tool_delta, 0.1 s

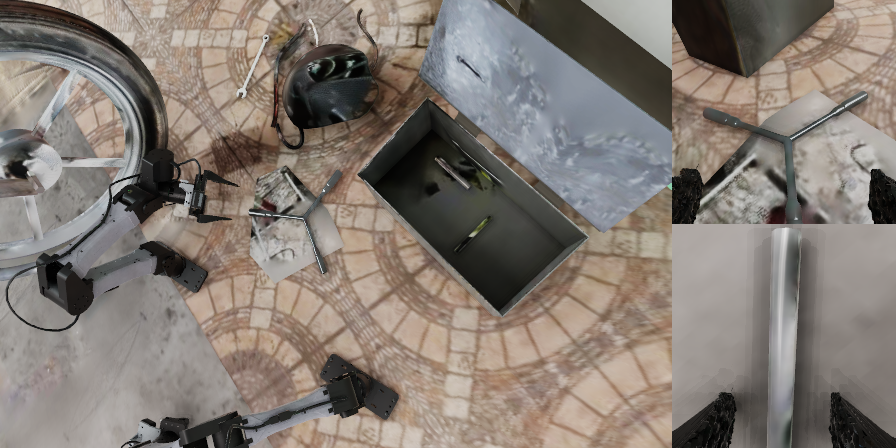R -752 1261 -323, -16 98 12, 21 -8 97, 49. L -533 1059 272, 92 35 -16, -22 12 -97, 84. Camera 1215, -24 95 18, 97 24 0

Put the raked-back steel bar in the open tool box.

R498500503501500502500 L493500499500497487501
